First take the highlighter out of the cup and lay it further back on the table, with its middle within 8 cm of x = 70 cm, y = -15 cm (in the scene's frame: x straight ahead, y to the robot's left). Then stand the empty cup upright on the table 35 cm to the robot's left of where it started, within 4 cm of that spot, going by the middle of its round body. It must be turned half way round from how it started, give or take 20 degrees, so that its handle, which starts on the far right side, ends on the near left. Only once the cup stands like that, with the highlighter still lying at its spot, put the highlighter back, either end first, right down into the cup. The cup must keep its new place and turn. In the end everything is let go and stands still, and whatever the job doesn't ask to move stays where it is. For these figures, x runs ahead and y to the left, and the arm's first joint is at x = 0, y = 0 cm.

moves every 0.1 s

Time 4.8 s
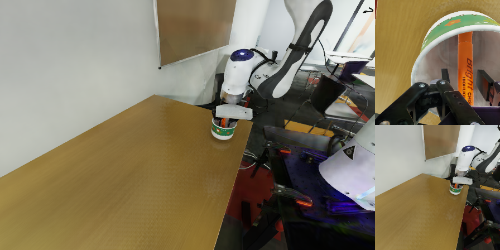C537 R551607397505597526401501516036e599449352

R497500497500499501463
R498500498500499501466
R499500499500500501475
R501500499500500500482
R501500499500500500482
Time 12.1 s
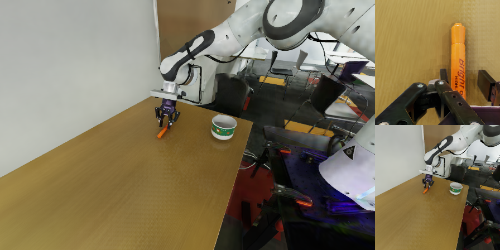C537 R474617402482588456406499535040e574499373

R512439506509499493500
R526431500514498489500
R540430495518497486500
R564446490519497485500
R584462488519498485500
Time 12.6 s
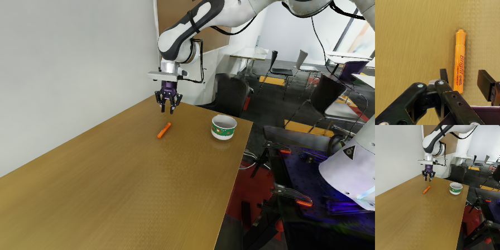C537 R481594403493595470406503533040e577479366

R599482488517498486500
R606495488516498488500
R606501486515498490500
R603502485515498491500
R588500485514498493500
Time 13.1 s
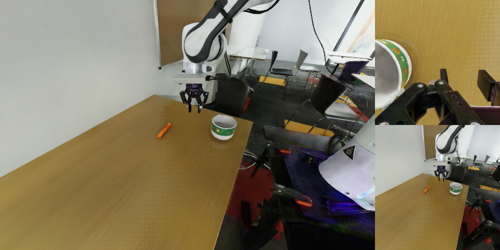C537 R517592401508598485407513533040e588457355

R574497485512498494500
R553495487510498497500
R537495491508497498500
R519496495507497500500
R507497498505497500500
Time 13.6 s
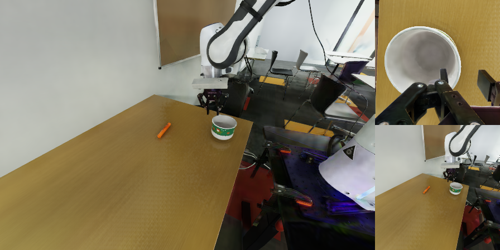C537 R536592397513599492407515534040e596448348

R499498500505497501500
R496498501504497501500
R495499502504497501500
R495499503504498501500
R496499502503498501500
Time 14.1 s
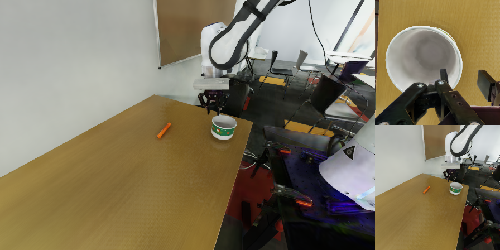C537 R536592397513599494407514533040e597448347

R497499501
hold
hold
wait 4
R501509499
R503517499
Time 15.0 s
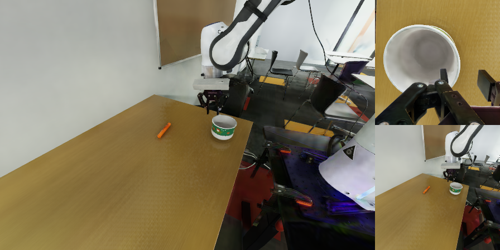C537 R535592398512599496406513533040e596448347

R504526499
R503533499
R502533500
R500531501
R499525502
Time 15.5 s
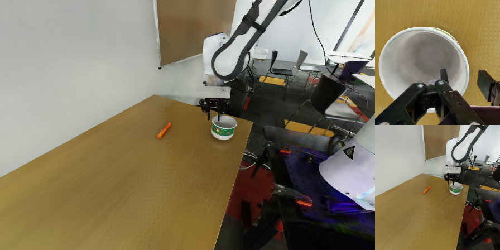C537 R538600397512599496406513532040e594450349

R498520502
R497516502
R497513502
R497511502
R497509503
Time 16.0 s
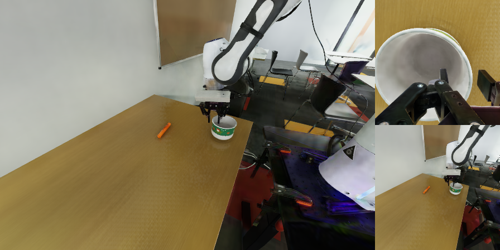C537 R538603396512599496406513532040e592451350

R497508503
R497507503
R496507503500500499460
R496507502500500499460
R496507502500500499462
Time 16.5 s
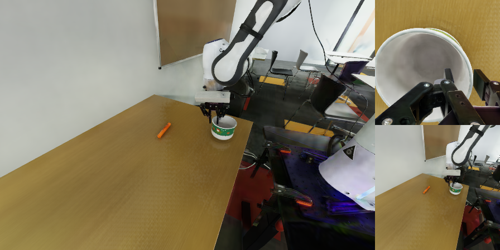C537 R538604396513599496406513532024e592452351

R496506503500500500471
R497504503500500500480
R499501502500500500488
R501501500500500499494
R501501500499500499494
R501500500499500499494
hold
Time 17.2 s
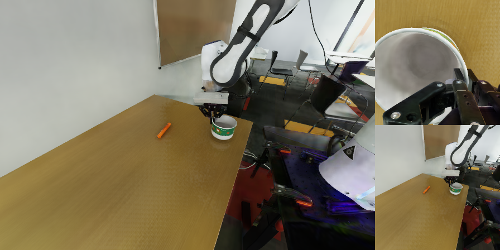C537 R537605397513599496406513532006e591453351

hold
hold
hold
hold
hold
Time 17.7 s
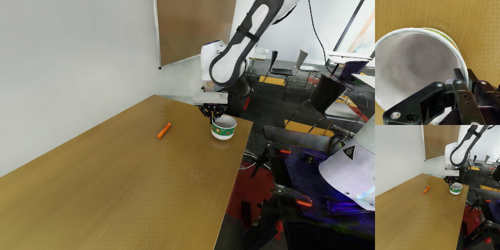C537 R537605397513599496406514532006e591453351

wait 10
R501490499500498500494
R501479498500496500494
R501470489500486501494
R499461481501476501494
R498462468501466502494
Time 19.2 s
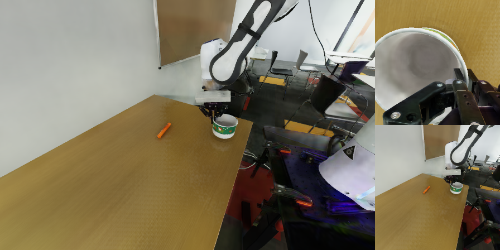C537 R537602395515599496403515519006e592452350

R499467457502459502494
R501474449502456502494
R502479447502454502494
R501482449502454503494
R500483451502453504494
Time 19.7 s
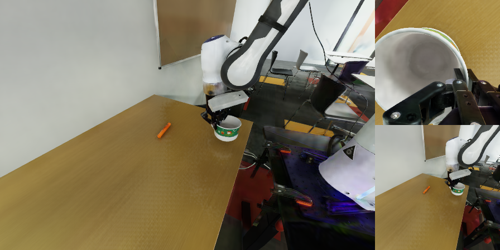C537 R538599378517599502407516466006e596446342

R499483452503453505494
R498482452503453505494
R498482452502453505494
R497482452502453505494
R497482452502453505494
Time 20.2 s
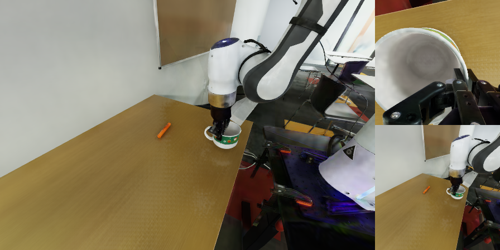C537 R538599360513599508441514421006e598443336

R497482453502453506494
R497482452502453506494
R496482452502453506494
R496482452502453506494
R495482451502453506494
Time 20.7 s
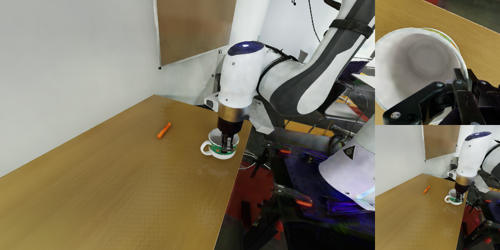C537 R539599343506599511493512401006e600441330

R495482451501453506494
R495482451501453506494
R495482451501453506494
R494482451501452507494
R494482451501452507494
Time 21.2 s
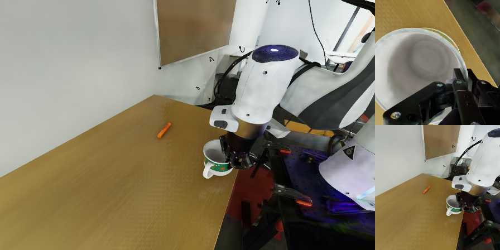C537 R539599325499600510548509413006e602440325

R494482451501453507494
R494483452501454507494
R493484452500455507494
R493490458500460507494
R493497464500465507494
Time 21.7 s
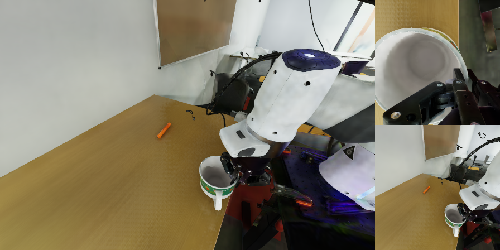C537 R540599310494600507586509450006e601439322

R493504474499475506494
R492511480498484505494
R489512485497492505494
R487511486497496505494
R487507486496498505494
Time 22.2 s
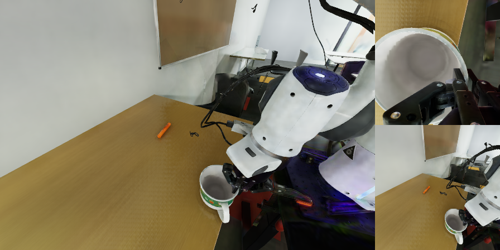C537 R541604308491599508594511467006e595442324

R487503485496499504494
R500500500500500500494
hold
R502499500
R502498499
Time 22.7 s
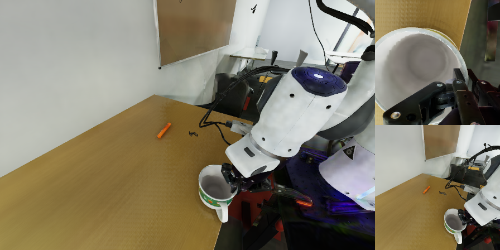C537 R540604308491599508594511467006e594443325

R502497499
R503496499
R504495498
R504495498
R504495498
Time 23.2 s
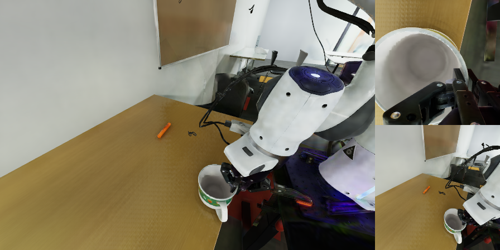C537 R540604308491599508594511467006e594443325

R504495498
R504496498
R504495498500500500534
R504495498500500500534
R504488497500500500532
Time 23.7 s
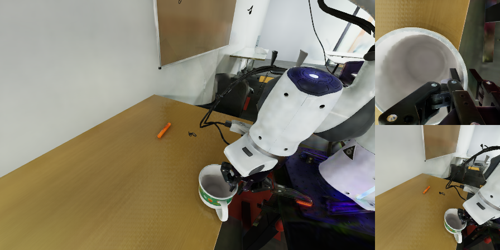C537 R541604309493599508594509466020e595442325

R501481496499499500524
R499474497499499501516
R499471500500499501508
R498466503499499501500
R497462506499499501500
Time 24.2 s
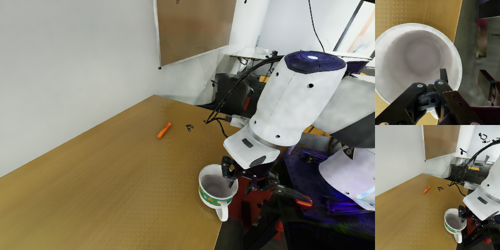C537 R541598307497600504593505465040e603439321

R489460516497498501500e551485467
R483458526495498502500e546488473
R471466542494498503500
R461475553494498504500
R452484563493499504500
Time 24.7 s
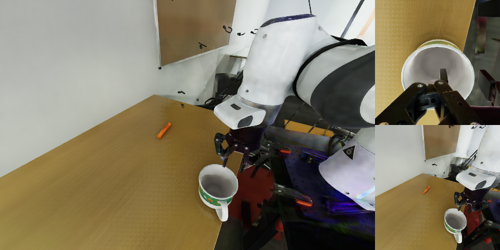C537 R536588319496600498594503466040e613436316

R447492569492499503500
R443497572490500502500
R441502572490500502500
R439506572490500502500
R438510572490500502500
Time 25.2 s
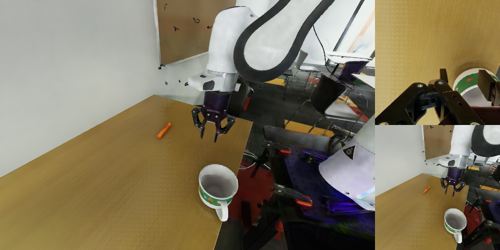C537 R520584346494599488594502465040e605439328

R438514573490500502500
R438517574490500502500
R438521575491500502500
R438525576491500502500
R439529577492500502500
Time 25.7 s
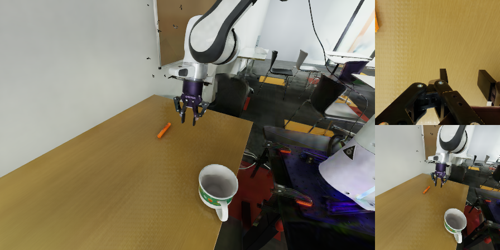C537 R503587371492597477594500465040e593450346

R440533578493500503500
R441535578494500503500
R443537578494500502500
R450535570496500501500
R456534563497500501500
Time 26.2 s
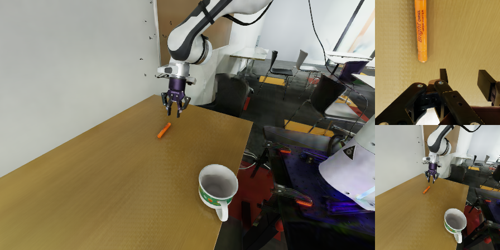C537 R486594395488594468594500465040e582468362

R466530550
R474526541
R483521529
R490517522502500498500
R495514516503499498500
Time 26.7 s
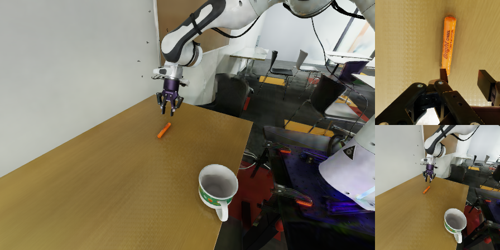C537 R478598403486592465594500465040e577481368

R497513513503499498500
R499512512504499498500
R500512511504500497500
R500512509503500497500
R500509507502501498500
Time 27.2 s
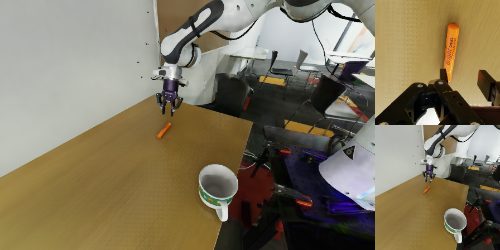C537 R478600406488593466594500466040e576484369

R499506504
R499501502
hold
R501497500
R502498499
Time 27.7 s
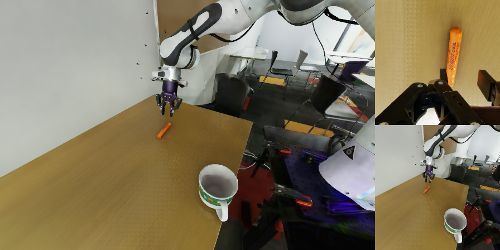C537 R477601407488594467594500465040e575485369

R503499499
R503499499
R502499499
R502498498
R502498498
R502498498
R502498498
R502498498
R502498498
R502498499
R501499499
hold
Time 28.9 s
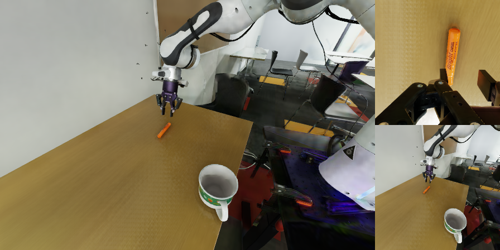C537 R478601406488594467594499465040e576485369

hold
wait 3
R498511499
R496521497500499500500
R493534494
R489546493
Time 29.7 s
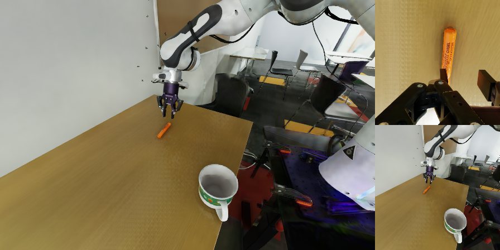C537 R479605405490593466594498465040e575486369

R486547493
R485544494502499502500
R485535498502499502500
R485526501503499502500
R486519503503499502500
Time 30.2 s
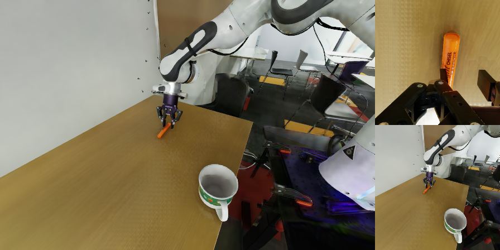C537 R478616401490593465594497465040e573492369

R486516504503499502500
R487513505502499502500
R488512506502499502500
R489511506
R490511506
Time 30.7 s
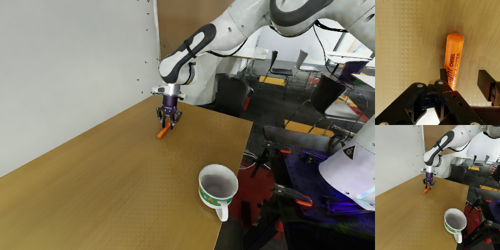C537 R478617400490593466594497465040e572493369

R490510505
R490510506502499502500
R490509505502499502460
R492507504502499501460
R495503502501499501462
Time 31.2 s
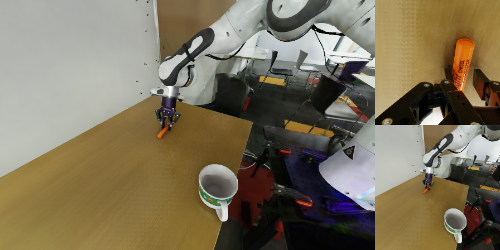C537 R475620401489594467594499466025e571496369

R497500501500499500471
R500498501500500500480
R502499500500500500483
R503499499500500499483
R503499499500500499483
R503499499
R503499499
R503499499
R503499499
R503499499
R503499499
R503499499
R503499499
R503499499
R503499499
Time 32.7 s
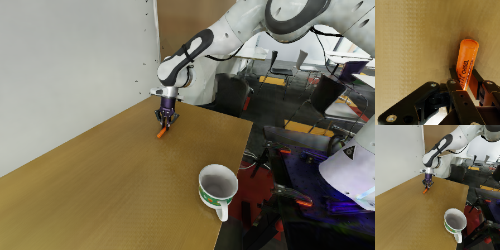C537 R475620402489594468594500466017e571497369

R502499499
R502499499
R501499499
R501499499
hold
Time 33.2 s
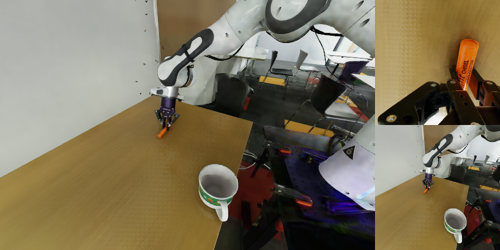C537 R475620402489594468594499466017e571496369

hold
hold
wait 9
R499490500
R499480499
R503469494501506500490
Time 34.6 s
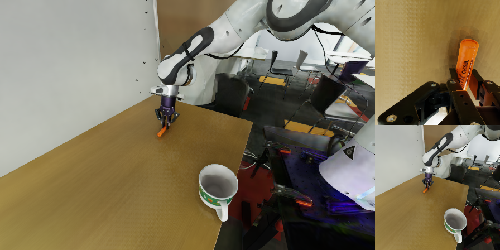C537 R475618402489594468594499465017e571494368

R507461487503511499490
R515449474506522497490
R521439464509530495490
R531438450512537492490
R540440442513541490490
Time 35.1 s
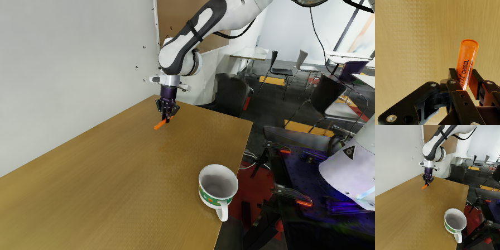C537 R478601394488597481579498439017e575473359

R547449435513543488490
R551458432512544487490
R552466432511544486490
R550470433510544485490
R548474433508543484490
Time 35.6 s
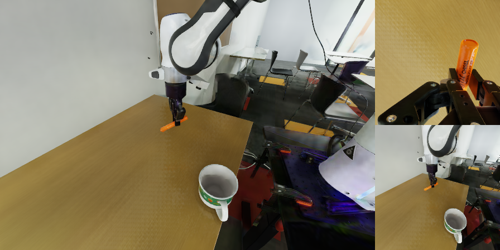C537 R494587368502600498534497406017e583452335

R548475433506543483490
R547478432504543483490
R546480431502543483490
R545484429500542483490
R544487427497542483490
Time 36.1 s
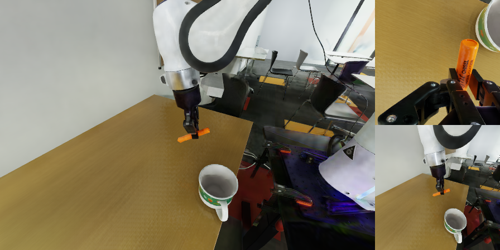C537 R513580341524597494479499402017e591444324

R542492423494541485490
R541495422492540486490
R535497430492535489490
R530497438493530491490
R520496453494523494490
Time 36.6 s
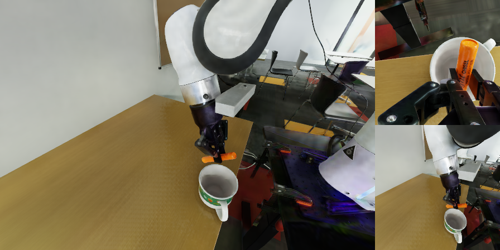C537 R529581317533591474438501422017e596442321

R513495463495517496490
R504494476496510499490
R498494485497506501490
R494495490498503502490
R492495492499502502490
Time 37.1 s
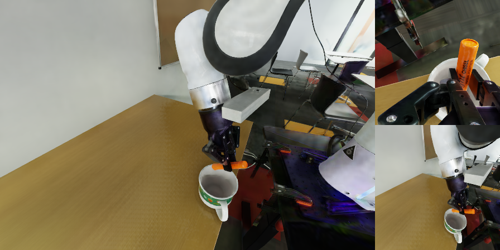C537 R533580311533589468430501429017e599440320

R491496492
R490496492
R491497493
R492498496
R494499498
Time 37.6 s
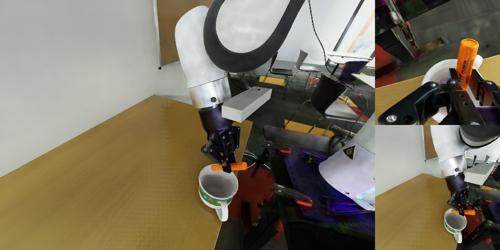C537 R532579309532589467429499430017e599440320

R495500500
R497501500
R498501500
R499502500
R500502500
R500502500
R500502501
R500502501
R500502501
R500502501
hold
